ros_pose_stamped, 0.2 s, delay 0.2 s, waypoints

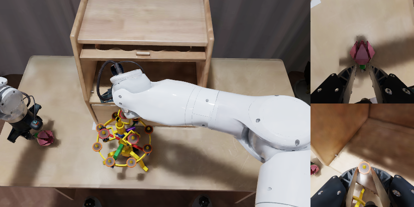R 553 67 190, 57 27 -77, 43 -90 0, 33. L 468 394 45, 0 1 -100, -92 40 1, 33. Camera 94 -45 861, 52 -1 -85, -1 -100 0
right_pose: {position: {x: 0.5528, y: 0.0669, z: 0.1900}, orientation: {x: -0.919, y: -0.205, z: -0.327, w: 0.076}}
right_gripper: {position: 0.0335}
left_pose: {position: {x: 0.4685, y: 0.3941, z: 0.0446}, orientation: {x: -0.546, y: 0.838, z: 0.007, w: 0.003}}
left_gripper: {position: 0.0330}

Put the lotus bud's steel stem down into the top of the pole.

right_pose: {position: {x: 0.5536, y: 0.0664, z: 0.1900}, orientation: {x: -0.920, y: -0.204, z: -0.326, w: 0.076}}
right_gripper: {position: 0.0000}
left_pose: {position: {x: 0.4694, y: 0.3949, z: 0.0281}, orientation: {x: -0.549, y: 0.836, z: 0.008, w: 0.003}}
left_gripper: {position: 0.0327}
